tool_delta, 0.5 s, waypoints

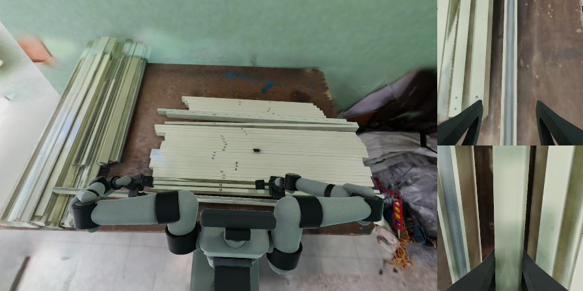R 271 1130 428, -14 99 2, 4 -2 100, 18. L -322 1062 406, 59 81 -3, -3 -1 -100, 51. Camera 1185, 0 85 53, 100 0 0

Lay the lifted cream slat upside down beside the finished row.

R498495502502500500482 L498501503500500500499
